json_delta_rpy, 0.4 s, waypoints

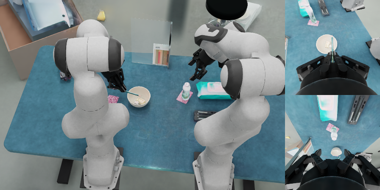R 381 -133 203, -3 50 -87, -100 -5 0, 85. L 326 190 118, -18 -49 -85, -95 30 2, 7. Camera -701 26 1492, 58 4 -81, 6 -100 0

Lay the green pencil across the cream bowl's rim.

{"right": {"position": {"x": -0.1, "y": 0.0, "z": 0.2}, "rotation": {"roll": 0.0, "pitch": 0.0, "yaw": -0.1}}, "left": {"position": {"x": 8.6, "y": -63.7, "z": -8.6}, "rotation": {"roll": -1.0, "pitch": -1.6, "yaw": -6.5}, "grip": 0.00}}
